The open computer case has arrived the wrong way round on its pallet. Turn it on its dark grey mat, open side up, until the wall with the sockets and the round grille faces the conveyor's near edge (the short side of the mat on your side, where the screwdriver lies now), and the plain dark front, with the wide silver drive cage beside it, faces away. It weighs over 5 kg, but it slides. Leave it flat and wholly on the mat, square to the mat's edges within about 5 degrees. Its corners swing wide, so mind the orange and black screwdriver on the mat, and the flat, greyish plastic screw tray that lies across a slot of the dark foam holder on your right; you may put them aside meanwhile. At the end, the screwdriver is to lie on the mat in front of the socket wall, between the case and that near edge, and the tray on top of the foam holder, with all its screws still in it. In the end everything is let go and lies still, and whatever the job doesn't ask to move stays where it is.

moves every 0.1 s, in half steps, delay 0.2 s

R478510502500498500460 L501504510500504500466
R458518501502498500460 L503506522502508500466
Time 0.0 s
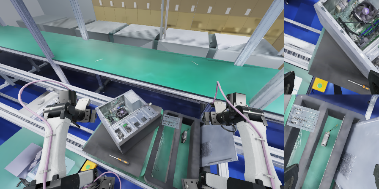C545 R600641339503588547600498496090 L420640346501587549600499498090

R424530499504496502460 L507512538502514498481
R407528494508498501460 L510518551504520498500
R395524491512500501460 L512520561504526496500
R391524489514504501479 L515520567506530496500
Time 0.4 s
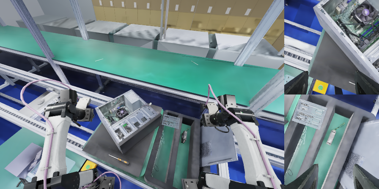C545 R588647339499589545600499504021 L420642350503587548600499495055

R389524488514508501500 L517518571508532495500
R389522486514512501500 L517514573510532495500
R391518485516514503500 L517508573512532497500
R393516483516516503500 L517504575514532497500
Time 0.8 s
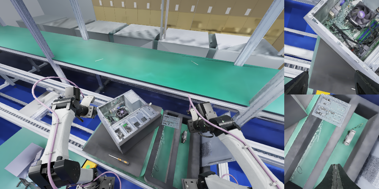C545 R565653335495588547599499513000 L422647359511588547598497482055

R395518483514516503500 L517504575514532497500
R393520483514516501500 L519506575514532495500
R390520481512514501500 L519508573512532495500
R390516477514514503500 L521508573512534495500
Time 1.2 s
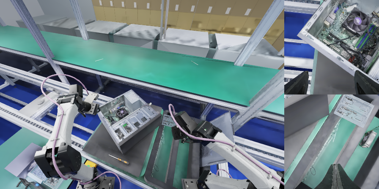C545 R544657329493586551599499517000 L423651370518586547595497469055

R388508480516512505500 L521508571512534495500
R382494480519510509500 L523510569512534493500
R379490482519510509500 L523512567512534493500
R376490480519508509500 L525514566512534493500
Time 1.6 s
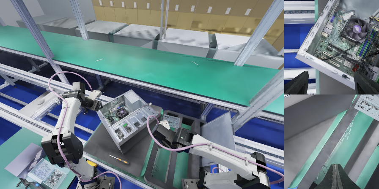C545 R527663323493585552598496519000 L425654379525585547591496458055

R376494478517508507500 L525516566512534493500
R378496476517506507500 L524516564510534493500
R378494476516504505500 L526518564510534493500
R380496476514502503500 L530522560510534493500
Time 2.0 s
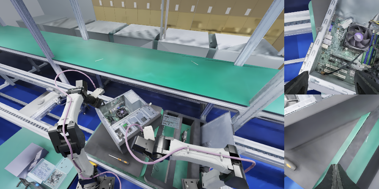C545 R504666317490583556598498521000 L426659390533583546584496446055

R380498480514502501500 L534528554506534494500
R382502482514502499500 L536530552505534492500
R395504487514502497500 L533530546503532492500
R405506490514500495500 L533530538501532492500
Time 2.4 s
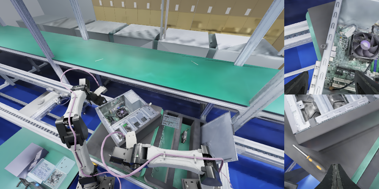C545 R480667311484580558597502524000 L428663401540580544576499435055

R428506499514500493500 L532526526501528492500
R444506506513500491500 L531524518499524492500
R469504510511502489500 L528520506497520492500
R485504511509502489500 L526514504497516492500
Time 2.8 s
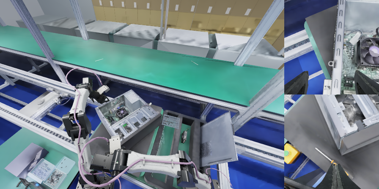C545 R461669309480577560596504526000 L430668409545579542568500426055

R503502508509502487500 L522510497497512492500
R513502507509502487500 L520508493495510492500
R515500507509502489500 L518506493495508492500
R514502505507502489500 L518506493495508492500
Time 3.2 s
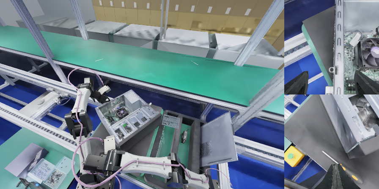C545 R456670309480577561596504526000 L431669410547578540564501423055

R512502505507502491500 L518506493495506492500
R512502505507502491500 L518506493495506492500
R508502505508502493500 L514506495495506492500
R506502504506500496500 L510504495498504494500
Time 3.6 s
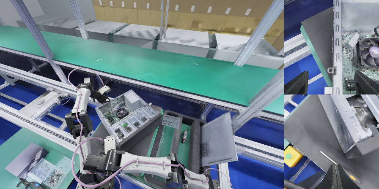C545 R457670310482576562597502526000 L432670410549578539563500422055

L506502498
L502500496
hold
hold
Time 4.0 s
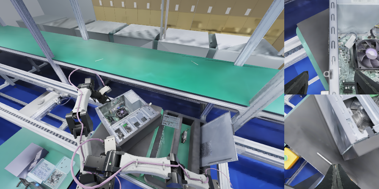C545 R457670310484575564597499525000 L433670410552577537561497421055

hold
R500494498 L498494500
R498492498 L498492502
R498490498 L498490502
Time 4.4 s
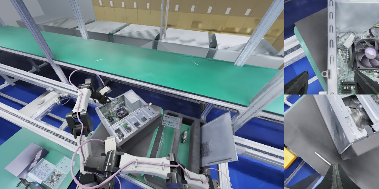C545 R458671310485575564597497526000 L434671409552577536561496421055

R498490498 L498492502
R491514519 L511506511500500504500
R486538537 L526520522497500508500
R482562557 L536538532495498512500
R481566571 L541562535489498515500
R477558576499502508500 L530582530483494515500
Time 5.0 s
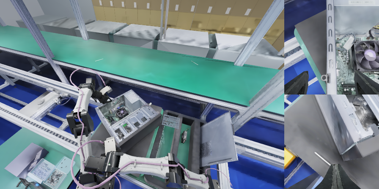C545 R457677312486575565596494527000 L437670412552577537559499419055

R477560568496500506500 L516584529483492515500
R477556548494498504500 L503570518485490513500
R480562533494496502500 L497554512487490511500
R487558519494496498500 L493536509491490509500
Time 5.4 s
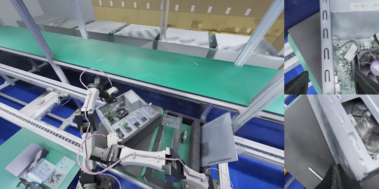C545 R456681323485574566597497525000 L444679415549581533558498418055

R491550511494498496500 L492528507492492507500
R492536507494498498500 L492526503492492507500
R494532504494500498500 L492526503492494507500
R494528504494500500500 L492524503492494507500
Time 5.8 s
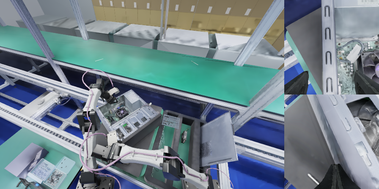C545 R455686325484573566597498526000 L444681416546583532559498419055

R496530504494500498500 L494524502494494504500
R496526504494500498500 L494524498492496505500
R498520504 L496520498494496502500
R498508502 L498512500
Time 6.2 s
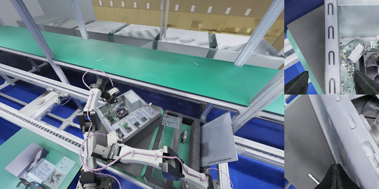C545 R454688326484575565596498526000 L443683417544584531560498420055

R498494500
R498490502
R498490502
R500492502
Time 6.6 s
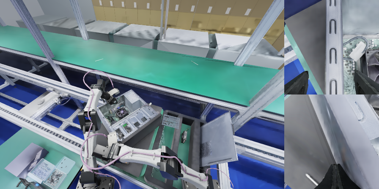C545 R454690326485576563596497526000 L443684417543585531562497421055

R502494500
R502496500
R502496500 L500494502
R502496500 L500494502
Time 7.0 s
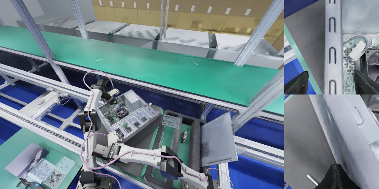C545 R454690326484576564596498526000 L443685416543585530562497421055

R502496500 L500494500
R502496500 L500494500
R502496500 L500494500502502500460
R502496500 L500494500502502500460
R502496500 L500494500502502500464
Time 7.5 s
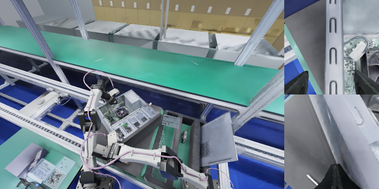C545 R454690326484576564596498526000 L443685417543585530562497421037

R502496500 L498494502502500500484
L498494502502498498487
L498494502500498498487
L500494502500498498487
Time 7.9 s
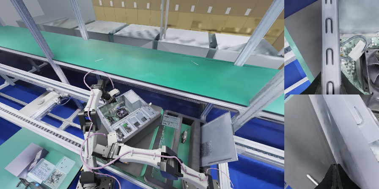C545 R454690326484576564596498526000 L443685416543585530560498420014

L502494502
L502494502
L502494502
L502494502
L502494502
L502494502
L502494502
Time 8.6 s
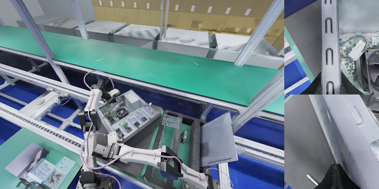C545 R454690326484576564596498526000 L443685416543585529560498420014

L502494502
L502494502
L502494502
L504494502
L504494502
L502496502
R517496513504504498500 L476480502500486498490
R534494524506506494500 L450466503500474498490
R542490533507510489500 L428452501500464498490
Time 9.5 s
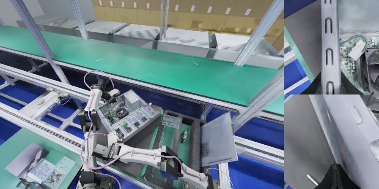C545 R454690326484575564596498526000 L443685416543585529560498420014

R553490540511514485500 L404438501500454498490
R561490546513518483500 L388432498500446498490
R570490551517520481500 L369426493502440498490
R582488555519524481500 L359428488502434500490
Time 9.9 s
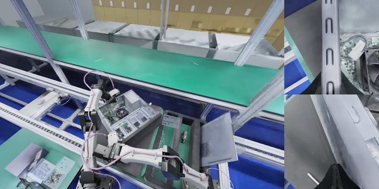C545 R454689326482575563596499528000 L443685416543585529560497420014

R594488558523530480500 L346428482504430502490
R619486564529536480500 L332422477510422505490
R635484573533544480500 L320418470512416505490
R652484580537548481500 L321410464516410505490
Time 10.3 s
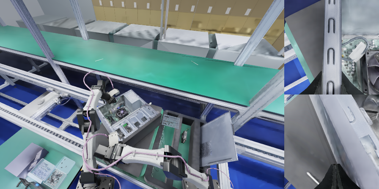C545 R456688325482574565596500527000 L443685416542585533565498424015

R658482587541550481500 L329400464520410505490
R661482591543546483500 L341396463522410504490
R665480599547544479500 L353392462524410504490
R666476609549542481500 L367390459524412502490
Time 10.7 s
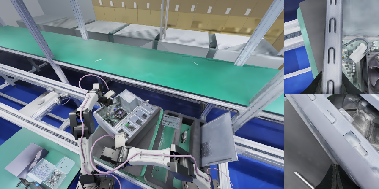C545 R468688324485571569598503519000 L434685409533584543581498441015

R664474615549540483500 L375386456526412502490
R659472621549536485500 L383384454528410502490
R653470624547534489500 L393380453532412502490
R639466627548530493500 L402378451534412502490
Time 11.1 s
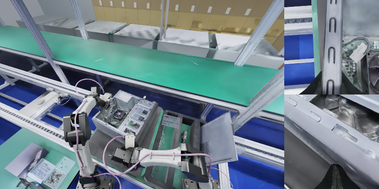C545 R482688327486565574599503515000 L429685402522584549592499462014

R627462626548526497500 L413376452536416502490
R617458624546522501500 L427376453538418499490
R604456619544518505500 L437374456542420499490
R590452620541512507500 L449374455544422499490
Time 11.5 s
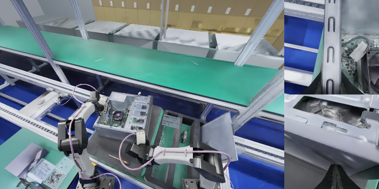C545 R498688336486558581599501516000 L425685392506585552599500488014

R576446617537506512500 L455372457546422501490
R560442616535496516500 L461370459548422501490
R548438615533486518500 L465370460550422501490
R534438614533474518500 L471372462552424500490
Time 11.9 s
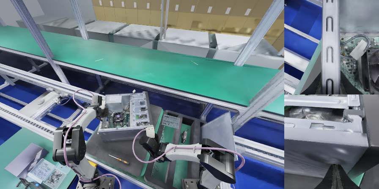C545 R513688347486551585598498518000 L426685380492586551599501513013

R520440613533464518500 L475372462554424500490
R506430616535454518500 L483374463554424500490
R494422617537446517500 L490376465554424500490
R484428611535440516500 L498382466552426502490
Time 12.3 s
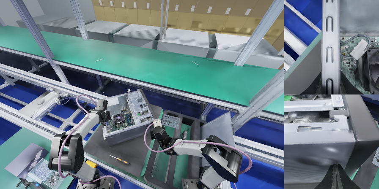C545 R522688358477548585596498527000 L428685371481586547594502535013

R475438604531436512500 L500390466550428505490
R463442601529432510500 L504396464549428507490
R457444597529430508500 L509404459544430505490
R450452592525430508500 L517410457541434507490
